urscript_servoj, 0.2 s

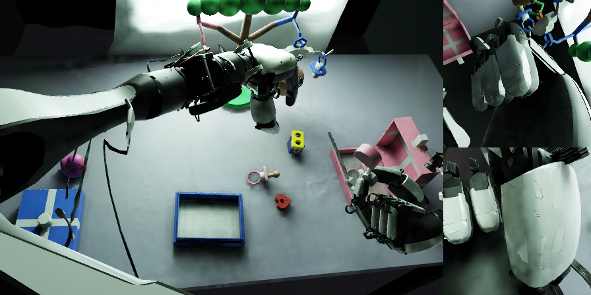R joints -79 -55 58 126 -77 -4, 283 -125 168, 75 62 23, 58 -78 25, 9, tips 16 89 75, 15 53 79, 21 74 13, 40 72 5, 56 71 -7. L joints 20 -65 62 46 -4 0, 427 0 162, -38 -63 -68, 81 -58 8, 58, tips 23 -112 81, 26 -28 83, 20 -73 15, 36 -72 4, 53 -71 -8. Camera -5 209 702, 54 -14 -83, -9 -99 11
servoj([-1.3753, -0.9674, 1.0121, 2.1954, -1.3374, -0.0758]) # right
rq_move(230) # right
set_thumb([0.016, 0.089, 0.075]) # right
set_index([0.015, 0.053, 0.079]) # right
set_middle([0.021, 0.074, 0.013]) # right
set_ring([0.040, 0.072, 0.005]) # right
set_little([0.056, 0.071, -0.007]) # right
servoj([0.3416, -1.1353, 1.0796, 0.8003, -0.0780, 0.0004]) # left
rq_move(100) # left
set_thumb([0.023, -0.112, 0.081]) # left
set_index([0.026, -0.028, 0.083]) # left
set_middle([0.020, -0.073, 0.015]) # left
set_ring([0.036, -0.072, 0.004]) # left
set_little([0.053, -0.071, -0.008]) # left

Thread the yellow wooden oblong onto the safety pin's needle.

servoj([-1.4960, -0.9572, 1.0405, 2.2150, -1.4259, -0.1286]) # right
rq_move(255) # right
servoj([0.3018, -1.1824, 1.0596, 0.9965, 0.0588, -0.1768]) # left
rq_move(82) # left
set_thumb([0.023, -0.111, 0.081]) # left
set_index([0.026, -0.029, 0.083]) # left
